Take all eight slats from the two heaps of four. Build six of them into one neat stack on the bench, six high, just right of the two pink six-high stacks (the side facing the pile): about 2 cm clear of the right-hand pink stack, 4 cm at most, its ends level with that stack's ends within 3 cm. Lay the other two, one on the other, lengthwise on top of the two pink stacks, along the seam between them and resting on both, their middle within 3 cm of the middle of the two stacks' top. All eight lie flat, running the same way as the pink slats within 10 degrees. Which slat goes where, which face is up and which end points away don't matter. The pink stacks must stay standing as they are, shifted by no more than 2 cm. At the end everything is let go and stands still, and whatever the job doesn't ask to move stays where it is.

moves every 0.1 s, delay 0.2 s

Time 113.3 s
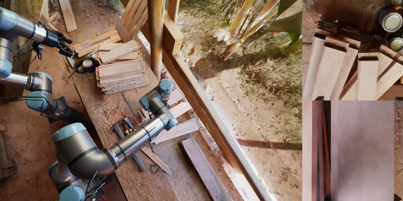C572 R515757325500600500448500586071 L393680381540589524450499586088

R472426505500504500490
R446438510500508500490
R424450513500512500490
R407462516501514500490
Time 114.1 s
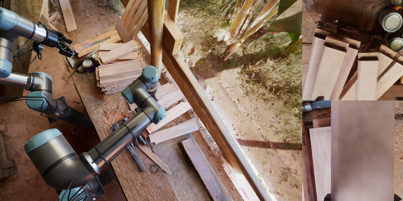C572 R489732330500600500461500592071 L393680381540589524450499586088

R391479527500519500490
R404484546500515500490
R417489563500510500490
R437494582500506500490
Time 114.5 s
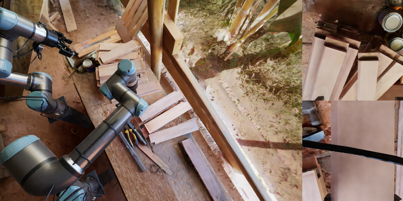C572 R463727336500600500475500597071 L393680381540589524450499586088

R452500596500503500490
R464504601
R471506602
R478506585
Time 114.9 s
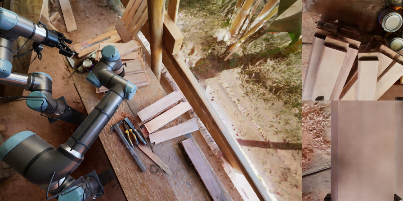C572 R449725356500600500480500598071 L393680381540589524450499586088

R483506568
R488504544
R493503526
R496502514
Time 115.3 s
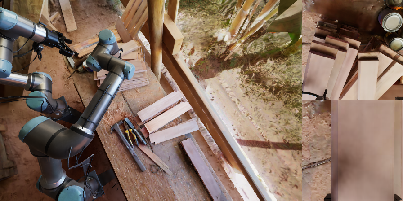C572 R444726376500600500480500598071 L393680381540589524450499586088

R498502507
R498501504
R499501502
R499501501
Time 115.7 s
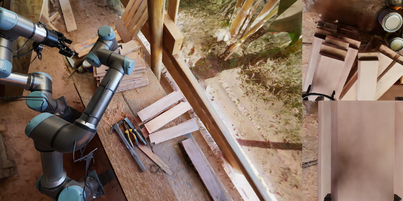C572 R443726379500600500480500598071 L393680381540589524450499586088

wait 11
R500505501
R500511501
R500516501
R500519500
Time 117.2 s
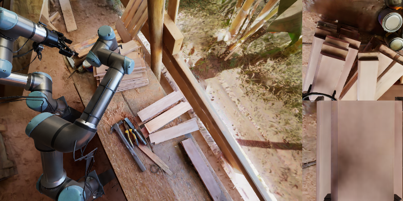C572 R443727380500600500480500598071 L393680381540589524450499586088

R500516500
R500512499
R500508499500500500514
R500505499500500500510
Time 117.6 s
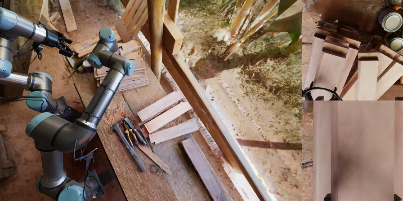C572 R443731380500600500480500598071 L393680381540589524450499586088

R500503500500500500510
R500501500500500500510
R500500500500500500506
hold
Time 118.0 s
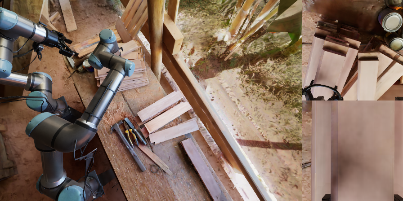C572 R443732380500600500480500598082 L393680381540589524450499586088

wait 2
R500492499
R500484499
R504466494
R509450489
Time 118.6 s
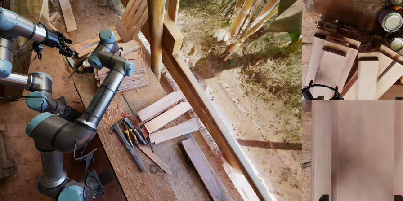C572 R443732380500600500480500598081 L393680381540589524450499586088

R527456470500497500500
R544466452501494500500
R559482436501492500500
R567496425500491500500
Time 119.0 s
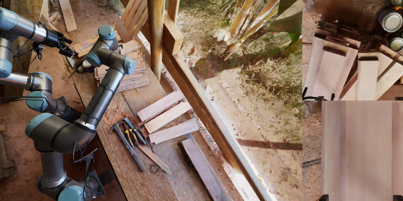C572 R446722376500600500479500598081 L393680381540589524450499586088

R572507421500491500500
R573515418500491500500
R574523418500491500500
R574528418500491499500
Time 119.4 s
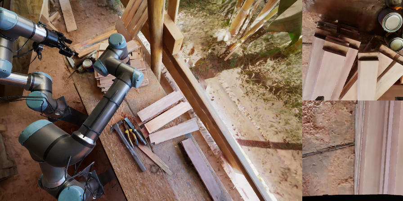C572 R463722358499600500472500596081 L393680381540589524450499586088

R573531418500491499500
R573533418500491499500
R573533418500490500500
R573533418500490500500
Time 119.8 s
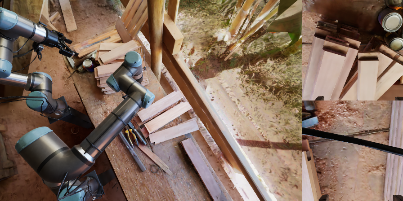C572 R480729339500600500465500594081 L393680381540589524450499586088

R573534418500490500500
R572534418500491500500
R570533421500491500500
R567532424500492500500
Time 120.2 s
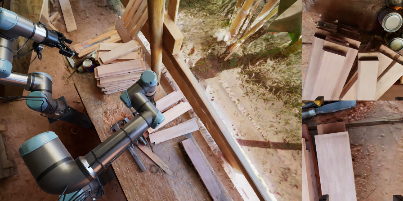C572 R498737319500600500457500590081 L393680381540589524450499586088

R555525437500493500500
R544520450500494500500
R529514466500496500500
R517509479
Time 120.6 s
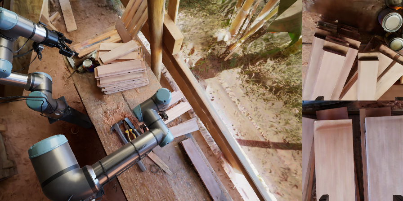C572 R513744303500600500451500587081 L393680381540589524450499586088

R509505489
R504503494
R502502497
R501502498
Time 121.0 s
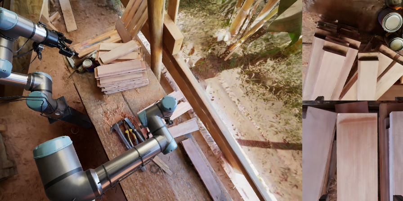C572 R517746298500600500450500586081 L393680381540589524450499586088

R501501498
hold
R506506502
R511511506
R520522513
R528531518
R526536517
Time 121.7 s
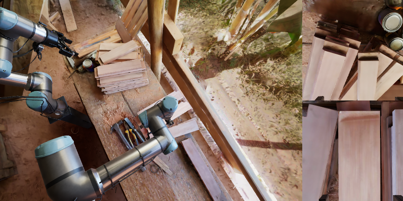C572 R519748298499600500450500586081 L393680381540589524450499586088

R522539515
R514535510
R509530506
R504525503
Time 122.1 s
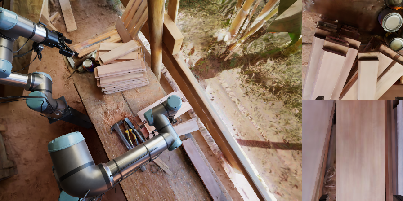C572 R525757302499600500449500586081 L393680381540589524450499586088

R502522502
R500520500
R500517500
R500513500
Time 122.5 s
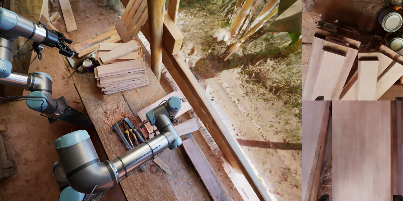C572 R526763303500600500449500586081 L393680381540589524450499586088

R500510500
R500505500500499500479
R500502500500499500479
R499500500500499500479
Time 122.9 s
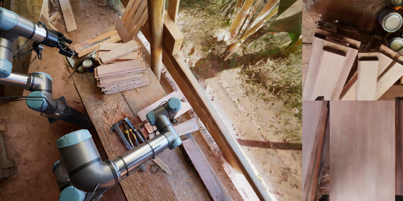C572 R526765303500600500449500586081 L393680381540589524450499586088

hold
R499500500500500500489
R499499500500500500489
R499492500500500500460
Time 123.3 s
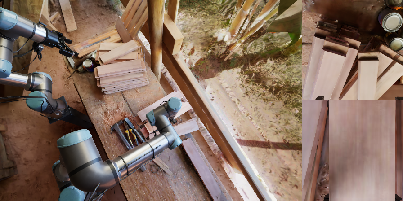C572 R526766303500600500449500586072 L393680381540589524450499586088

R499484500500500500460
R494466502500500500460
R489448505
R466452516503504500490
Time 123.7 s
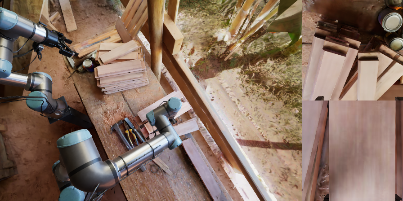C572 R526764303499600500449500586072 L393680381540589524450499586088

R445461526506507501490
R425475535508510502490
R411487540509511503490
R405494543509512503490
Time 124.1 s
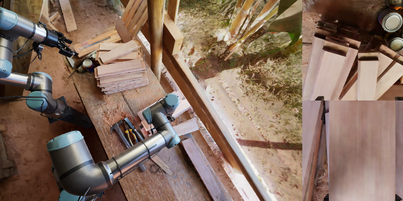C572 R517754307499600502452497588072 L393680381540589524450499586088

R401497545509512504490
R400499545509512504490
R399500546509512504490
R399501546510513504490
